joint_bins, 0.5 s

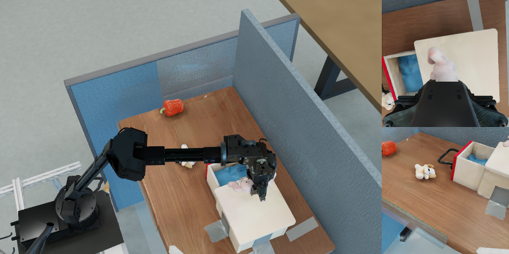R joints -18 32 -35 5 87 -11, 417 -126 160, 8 2 -100, -11 -99 -3, 25. Camera 151 -457 962, 18 55 -82, 95 -32 0

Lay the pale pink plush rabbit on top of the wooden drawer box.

121 134 141 127 107 120 0
